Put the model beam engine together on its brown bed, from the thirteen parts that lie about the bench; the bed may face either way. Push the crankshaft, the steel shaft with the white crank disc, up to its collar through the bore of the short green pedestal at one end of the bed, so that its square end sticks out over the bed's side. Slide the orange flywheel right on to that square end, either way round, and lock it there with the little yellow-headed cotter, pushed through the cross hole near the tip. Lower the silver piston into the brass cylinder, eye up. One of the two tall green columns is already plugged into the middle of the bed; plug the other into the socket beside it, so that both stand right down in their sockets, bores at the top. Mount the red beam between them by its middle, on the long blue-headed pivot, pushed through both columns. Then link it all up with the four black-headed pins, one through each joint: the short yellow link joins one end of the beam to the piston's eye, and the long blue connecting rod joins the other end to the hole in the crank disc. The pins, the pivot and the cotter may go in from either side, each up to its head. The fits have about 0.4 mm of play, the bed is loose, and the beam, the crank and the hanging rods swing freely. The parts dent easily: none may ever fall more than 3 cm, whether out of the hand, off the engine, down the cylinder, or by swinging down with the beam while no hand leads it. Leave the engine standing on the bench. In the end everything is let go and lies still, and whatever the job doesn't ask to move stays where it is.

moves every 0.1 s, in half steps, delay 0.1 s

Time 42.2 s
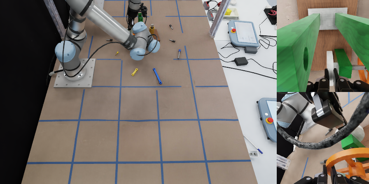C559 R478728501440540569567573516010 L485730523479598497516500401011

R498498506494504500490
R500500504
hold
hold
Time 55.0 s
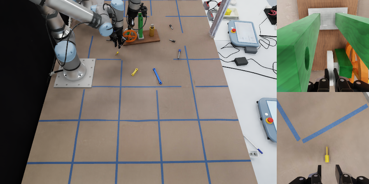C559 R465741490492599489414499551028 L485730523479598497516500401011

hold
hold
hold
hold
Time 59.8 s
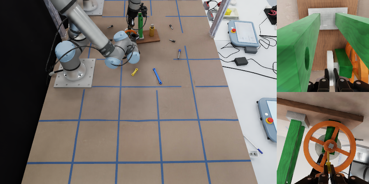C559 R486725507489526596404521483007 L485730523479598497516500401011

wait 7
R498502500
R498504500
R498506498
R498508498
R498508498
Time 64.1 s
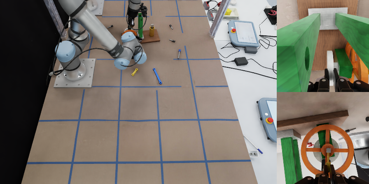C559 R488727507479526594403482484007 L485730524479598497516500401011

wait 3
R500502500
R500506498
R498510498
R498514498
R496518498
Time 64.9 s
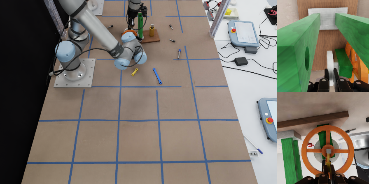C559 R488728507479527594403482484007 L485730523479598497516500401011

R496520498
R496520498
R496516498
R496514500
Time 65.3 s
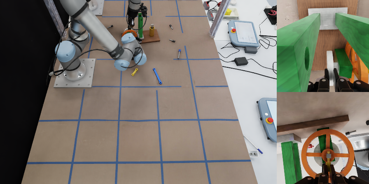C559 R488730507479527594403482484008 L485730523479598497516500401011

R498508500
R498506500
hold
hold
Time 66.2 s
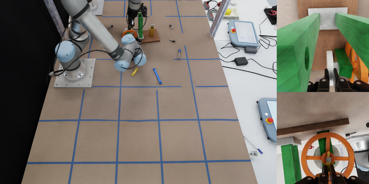C559 R488731507479527594403482484008 L485730523479598497516500401011

R500500498500500500511
R500500500 L500500500500500500514
L500500500500500500511
L500500500500500500511
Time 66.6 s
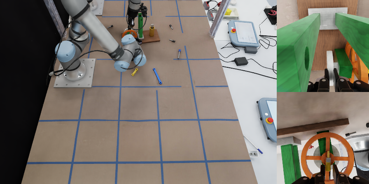C559 R488731507479526594403482484019 L485730523479598497516500401011

L500500500500500500511
L500500500500500500509
hold
hold
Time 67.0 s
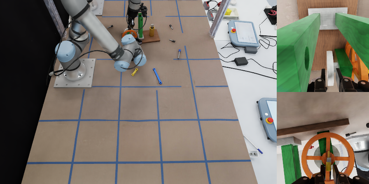C559 R488731507479526594403482484019 L485730523479598497516500401021

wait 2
R500498494 L502494500
R502496488 L504486500
R508492474 L506472504
R516490462 L510458508500502500500
R538490452490502500500 L512450532496508496500
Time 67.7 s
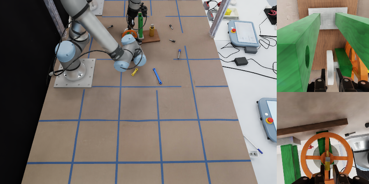C559 R488731506479526594403482483019 L485729524479598497516501401021

R557492443482502500500 L513448552492514494500
R589498447468504498500 L511460590484526488500
R618504451454506498500 L505474622480534486500
R654514462440508499506 L502494658472546480500
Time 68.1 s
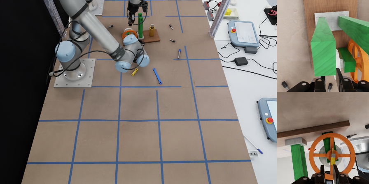C559 R494730500480533592403481485019 L486723530481598495510497401021

R678520474428510497506 L498510684468554478500
R700526482420512497510 L494524704466560474506
R712530488414514495510 L492532714466562472506
R720530492412516495509 L490536718466564468508
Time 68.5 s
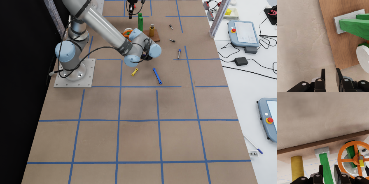C559 R513733496482558580403479494024 L487724551487598486489484402021

R724530494410518493507 L490536720468564466508
R726530494410520491508 L488536720468564464508
R726530494410520489507 L488538720470562462505
R720530494412520487505 L488538722472562460507
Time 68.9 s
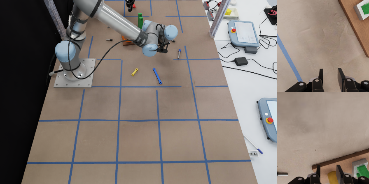C559 R539737495488584553402481507032 L486728578494597475460474412028

R714528494414520487505 L490538722472562458506
R690524494424518487500 L490536722474562456508
R668522496434516487500 L488536722474560454506
R630518497448514491500 L488536722476560452506
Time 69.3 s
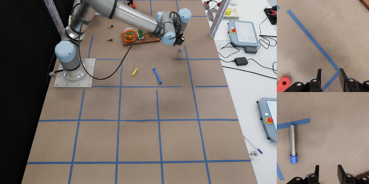C559 R565740494495598521402491520036 L485733605501593464435473429034

R598514497460510492500 L488536724478558450505
R564510499474506496500 L488536720477556448500
R538506500484504498500 L488536716479554448500
R520504500492502498500 L492530696482548452500
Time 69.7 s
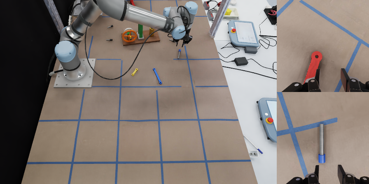C559 R578742494499600503403498526036 L484737631509588453415482450039

R510504500 L492528676486544458500
R504504500 L493522638488534466500
R504504500 L495516606492526474500
L497510570494516482500
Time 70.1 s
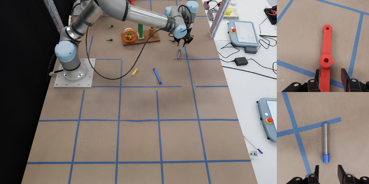C559 R579742494500600500404500526036 L483741653514582445405495468039

L498506542496510490500
L498504522498504494500
L500502512
L500500506
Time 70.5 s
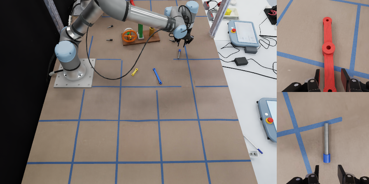C559 R580743494500600500404500526036 L482742659516580442404500473039

hold
hold
hold
hold
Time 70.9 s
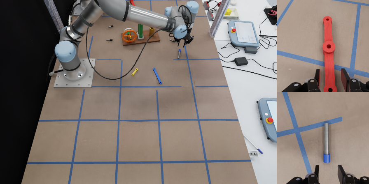C559 R580743494500600500404500526036 L482742660516580442404500473039

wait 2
R498504498 L500506496
R498510498 L502510494
R498524498500498500500 L502520488
R500534500 L504530482
R500548500500496502500 L504540478
R500556500 L506546474
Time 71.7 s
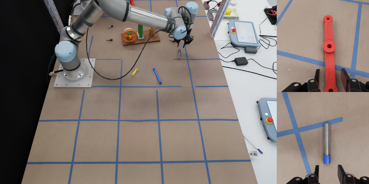C559 R580744494500600500403500526036 L483743659517580442404500473039

R500556500 L506546474
R500552500 L506542476
R500542500 L504534480
R500532500 L502526484
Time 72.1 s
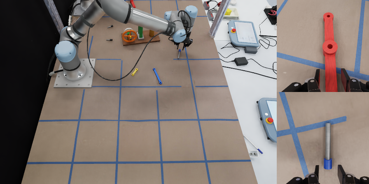C559 R580751494499600500403499525036 L483749656517580442404500473039

R498522500500500500464 L502518488500502500460
R498516500500500500464 L500512492500502500460
R498510500500500500464 L500508494500502500460
R498508500 L500504496
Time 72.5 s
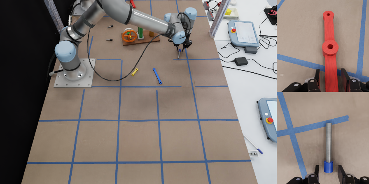C559 R580753494499600501403499525030 L484751655516580442404500473035

R500506500500500500478 L500504496500500500469
R500504500500500500485 L500502496500500500480
R498504500500500500485 L500502496500500500480
R498504500500500500485 L500502498500500500480
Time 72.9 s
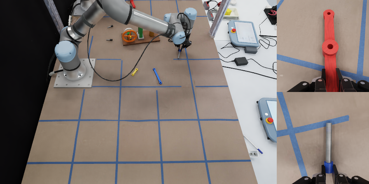C559 R580754494500600501403500525015 L484751655516580442404501473020

R498504500
R498504500
hold
hold
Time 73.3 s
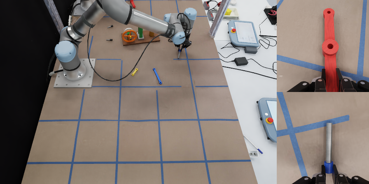C559 R580754494500600501403500525016 L484752655516580442404501473020

R498496500 L498492500
R498490498 L498486500
R494476498500504502490 L500470492498498502490
R490462498500508502490 L502456486496494502490
R480442500500524500490 L506438462492484506490
R470428500500538500490 L507424438488476508490
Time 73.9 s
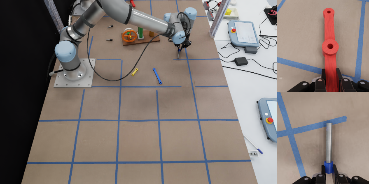C559 R579752494499600501403499526016 L484749653516580442404500473020

R450422500500560500490 L511414400482464514490
R432420501500578500490 L513410368476454518490
R416422501500596500490 L514410338470442522490
R404424501500608502490 L516410316464436526490
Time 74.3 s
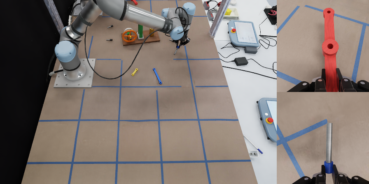C559 R574743493499600501412499547016 L485739643520577439409492460020

R396426501500618502490 L518412304458430530490
R394428501502622502490 L518412296454428532490
R390428501502624502490 L518412294450428536490
R390428501500626502490 L516414294446428539490
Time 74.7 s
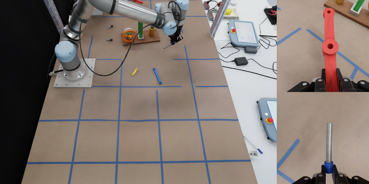C559 R562735493499600501443498582016 L487729620530569434425474439020

R390428501500626502490 L516416300444430539490
R390428503500628502490 L516418306444432537490
R388430501500628502490 L514422318444436535490
R388430501500628502490 L512424326446442535490
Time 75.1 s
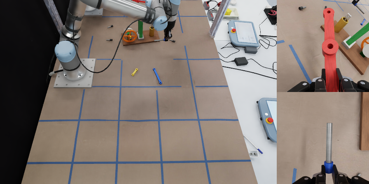C559 R549726493499600502493498600016 L490719595540560431452449428020

R388430501500626504490 L510428338448448533490
R388430501500626504490 L508432344448452531490
R388430501500626504490 L509432348448456531490
R388430501500626504490 L509434350446458531490
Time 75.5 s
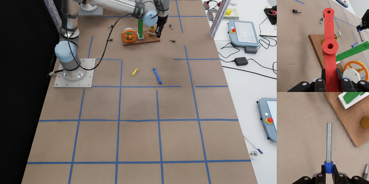C559 R536718493499600503545498589016 L492712577548552430475431432020

R390432503500624504490 L506432346442458531490
R392434505500620504490 L506428340438458533490
R402440511500608504490 L508424328432456535490
R412448517500596502490 L508420316426454537490
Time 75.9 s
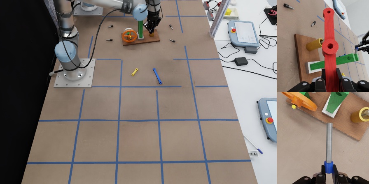C559 R523710493498600503583500555016 L493706563554545429493418443020

R430458523500574502490 L512416308418450541490
R446468527500556502490 L512414300410448543490
R462480526500536500490 L512424310408450543490
R476488524500520500490 L510434320408452541490
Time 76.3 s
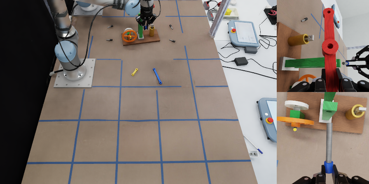C559 R514704496499600504597500524016 L495699547559537429511408461020

R486492518500510500490 L507450348418458537490
R492496510 L505468378428466529490
R496496506 L501486418448478521490
R498496502 L500498452468486512490
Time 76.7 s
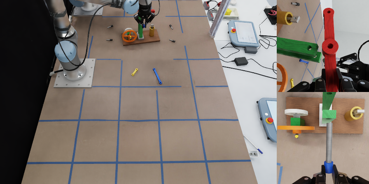C559 R511704498499600504598501518016 L496694529567525430529404494020

R498496502 L502502476482494506490
L502502490492496502490
L504500496
hold
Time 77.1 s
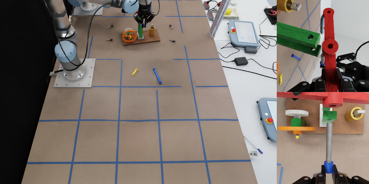C559 R511703498499600504598501518016 L496694525569520430533406505020

hold
hold
hold
hold
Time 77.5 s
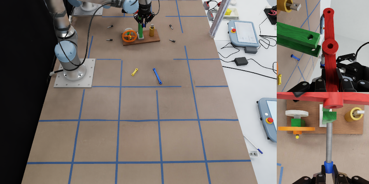C559 R511703498499600504598501518016 L496694525569520431533406506020

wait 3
L498504500504504502490
L496504500508506504490
L496506500512508504490
L494506500516508504490
L496508500512506504490
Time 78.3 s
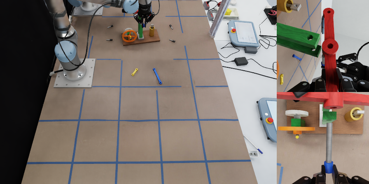C559 R511703498499600504598501518016 L496694525568522430533406502020

L496510500510504502490
L498508498506502502490
L498508498
L498504496
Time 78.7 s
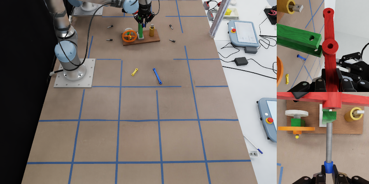C559 R511703498499600504598500518016 L496695525566526430534406497020

L500504496
L500502496
L500502496
L500502498496502500490
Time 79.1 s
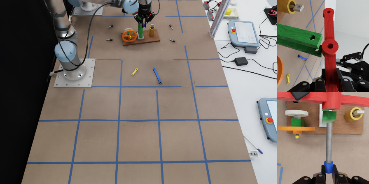C559 R511703498499600504598500518016 L496696524566527430535406497020

L500504500492502500490
L498506502486500498490
L498508506482500496490
L498508506484500496490
L498506506488500498490
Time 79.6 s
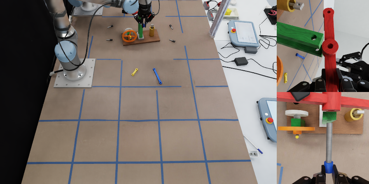C559 R511703498499600504598501518016 L496696524566523428534406501020

L498504504494500500490
L498502504
hold
hold
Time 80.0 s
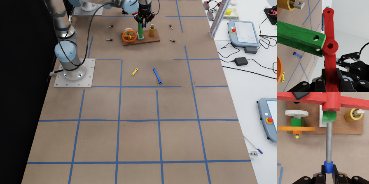C559 R511703498499600504598501518016 L496697525566520428533406505020

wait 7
L502504500
L502506500
L502512500
L502518500
L502524500
L500528500
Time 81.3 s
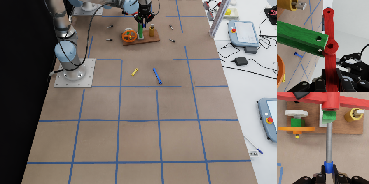C559 R511703498499600504598501518016 L495698525566520428534406505020

L500528500
L500528498
L500524498
L502520498
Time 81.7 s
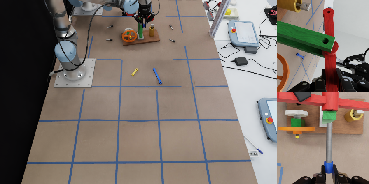C559 R511703498499600504598501518016 L495701525566520428534406505020

L502514500
L500510500
L500506500
hold
